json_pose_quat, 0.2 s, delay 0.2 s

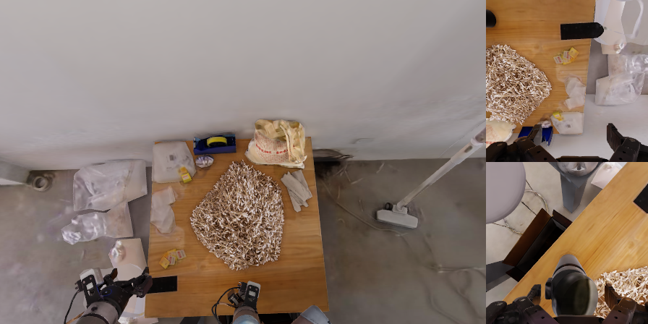R 223 25 208, 0 0 -100, 75 67 0, 87. L 374 358 405, 46 -2 -89, 1 100 -2, 88. Camera 467 25 1280, 25 -1 -97, -3 -100 0
{"right": {"position": [0.223, 0.025, 0.208], "rotation": [0.001, -0.408, -0.913, 0.001], "gripper": 0.087}, "left": {"position": [0.374, 0.358, 0.405], "rotation": [0.238, 0.002, 0.971, -0.010], "gripper": 0.088}}

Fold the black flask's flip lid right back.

{"right": {"position": [0.227, 0.028, 0.212], "rotation": [0.000, -0.408, -0.913, 0.000], "gripper": 0.088}}
